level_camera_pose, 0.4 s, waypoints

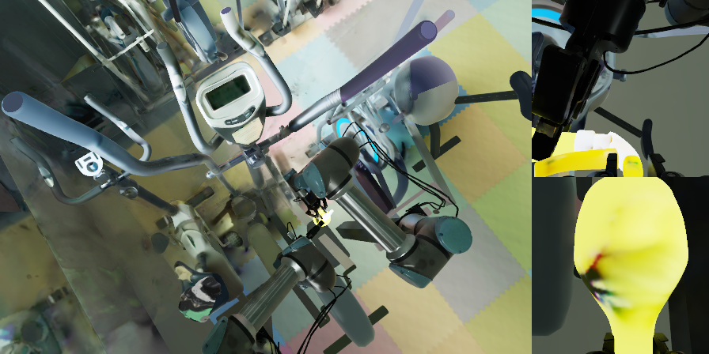R 321 1468 57, 64 31 -70, 74 0 68, 31. L 284 1385 18, 71 0 71, -5 -100 5, 27. Camera 2074, 0 98 19, 100 0 0
R580867264564531430574500568031 L571846255571500571495400505027

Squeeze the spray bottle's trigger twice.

R580867264564531430574500568000 L566851249571499571496400503000
